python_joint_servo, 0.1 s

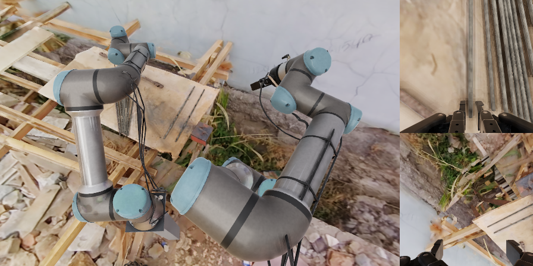R joints 51 -119 125 -114 -59 -59, 441 -256 303, 52 24 -82, -42 91 0, 87. L joints 91 -41 63 -112 -90 0, 779 393 27, -1 1 -100, -2 100 1, 17. Camera -178 -2 965, 51 1 -86, -2 -100 -2
right.servo_j([0.897, -2.075, 2.189, -1.988, -1.030, -1.025])
right.gripper.move(0.087)
left.servo_j([1.583, -0.717, 1.104, -1.950, -1.566, -0.006])
left.gripper.move(0.017)

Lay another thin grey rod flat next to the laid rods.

right.gripper.move(0.088)
left.servo_j([1.582, -0.907, 1.432, -2.089, -1.566, -0.007])
left.gripper.move(0.016)
